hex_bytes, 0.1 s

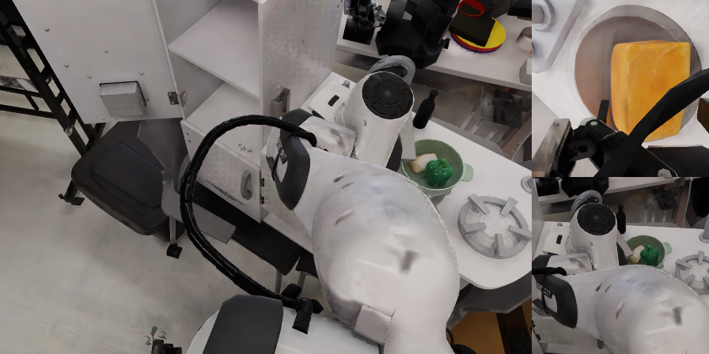R 150 753 515, -3 93 37, 5 37 -93, 81. Camera 1064, 0 86 51, 100 0 0

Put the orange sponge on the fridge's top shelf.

7FF80082980080080014C
